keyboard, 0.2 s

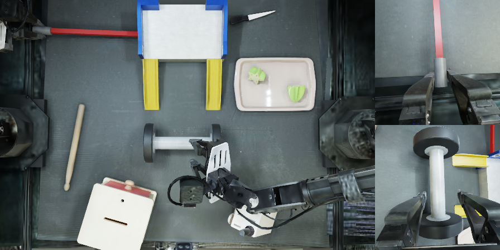R 24 749 -45, -58 71 40, 0 -48 87, 50. L -386 818 277, 59 80 0, 1 -1 -100, 19. Camera 854, 1 100 3, 100 -1 0

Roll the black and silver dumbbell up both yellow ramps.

L> d4 f1 x19
